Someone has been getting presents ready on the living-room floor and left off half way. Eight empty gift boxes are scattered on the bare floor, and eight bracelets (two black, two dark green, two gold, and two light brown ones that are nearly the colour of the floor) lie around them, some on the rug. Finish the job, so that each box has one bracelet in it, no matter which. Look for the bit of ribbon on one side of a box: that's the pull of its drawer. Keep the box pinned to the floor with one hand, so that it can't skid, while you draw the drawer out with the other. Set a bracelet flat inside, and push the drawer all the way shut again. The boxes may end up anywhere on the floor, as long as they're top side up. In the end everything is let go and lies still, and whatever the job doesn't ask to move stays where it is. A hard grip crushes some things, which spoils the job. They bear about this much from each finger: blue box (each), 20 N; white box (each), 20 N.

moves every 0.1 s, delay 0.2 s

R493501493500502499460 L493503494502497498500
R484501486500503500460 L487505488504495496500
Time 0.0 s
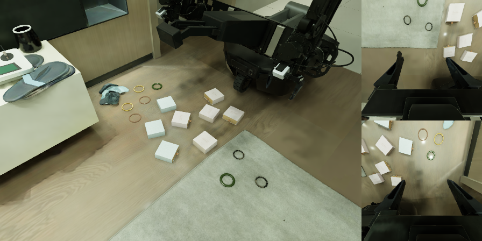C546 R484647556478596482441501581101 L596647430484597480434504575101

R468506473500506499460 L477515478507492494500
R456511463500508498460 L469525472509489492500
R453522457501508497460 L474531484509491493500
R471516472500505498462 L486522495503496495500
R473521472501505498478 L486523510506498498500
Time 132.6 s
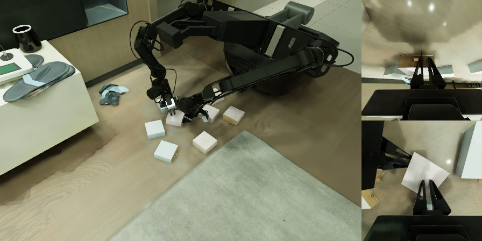C546 R488727480525594475405519475012 L501733473462592510475500403013

R500482499 L503489500
R501488496 L501495501
R502497499
R504500501
R503499500
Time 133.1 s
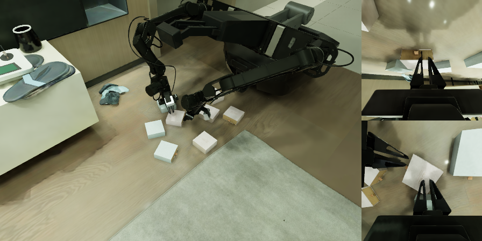C546 R486722480523594474405517475012 L502728472459591510475500403013

R503499500
R503499500
hold
hold
hold
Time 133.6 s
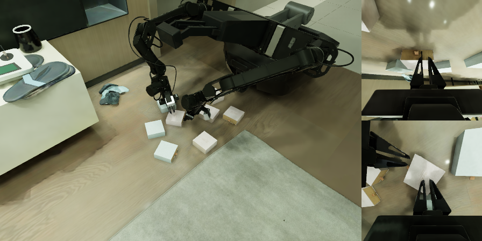C546 R487722480524594474405517476012 L502728472459591510475500403013

hold
R500492501501500501540 L501492500500500499540
R500483503502500501540 L503484500500501498540
R496470516502500502532 L515470493500501496533
R491461529502500503513 L527460487499500495514
R488463544503500504500 L540463480498499494505
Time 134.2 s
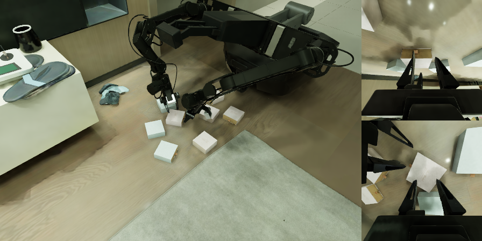C546 R488718482523595477405517476050 L504724471462592510475500403050

R488468551504500504500 L546469479499500493500
R491480543504499503500 L538479485499501494500
R494487529503499502500 L525486489499500496500
R496494513 L512493496
R497498506 L505498500
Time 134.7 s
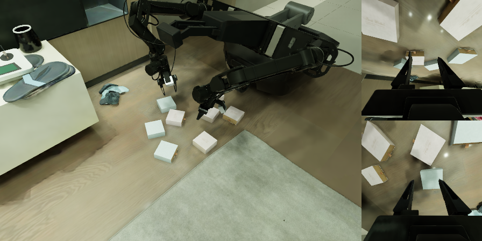C546 R484703500518597481404513477059 L521710462470595507475499403059

R497500501
R497501501
R497501501
R497501501
hold
hold
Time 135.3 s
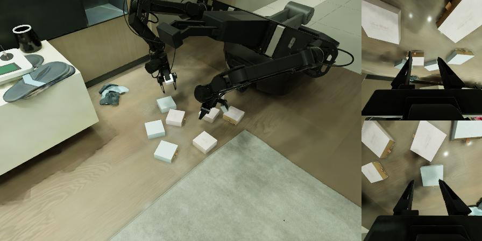C546 R483702502517597483404513476059 L523709462471596507475500403059

hold
hold
hold
hold
hold
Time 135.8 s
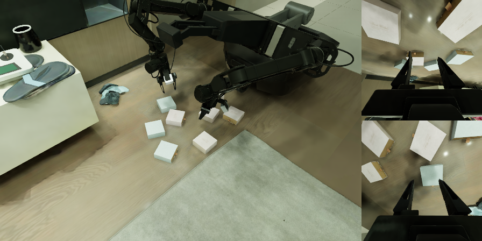C546 R483702503517597483404513476059 L523709462471596507475500403059

hold
hold
hold
hold
hold
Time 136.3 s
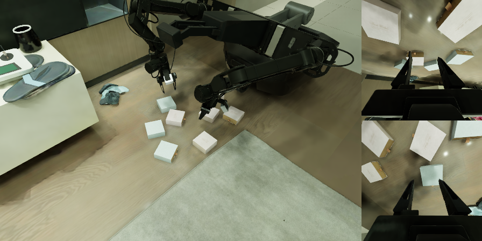C546 R483702503517597483404513476059 L523709462471596507475500403059

hold
hold
hold
hold
hold
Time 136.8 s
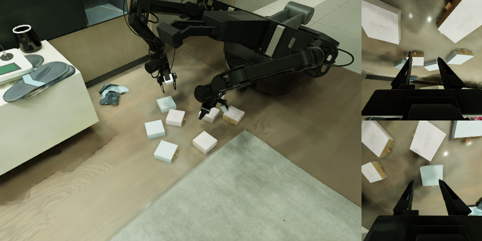C546 R483702503517597483404513476059 L523709462471596507475500403059

done
